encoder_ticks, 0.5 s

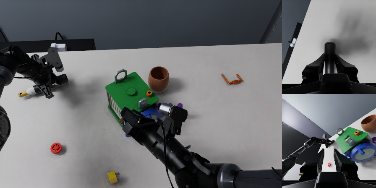R joints 62 96 -37 27 -49 37, 311 21 195, 81 57 -15, 26 -57 -78, 29. L joints -4 142 -120 -19 55 83, 563 290 34, 37 -25 -90, -89 -37 -26, 30. Camera -8 16 719, 59 -4 -81, -6 -100 0
2749,3146,1624,2357,1493,2472,29,2005,3661,686,1833,2676,2994,30

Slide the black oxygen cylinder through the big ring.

2853,3262,1451,2565,1472,2390,30,1993,3573,764,1843,2659,2871,0
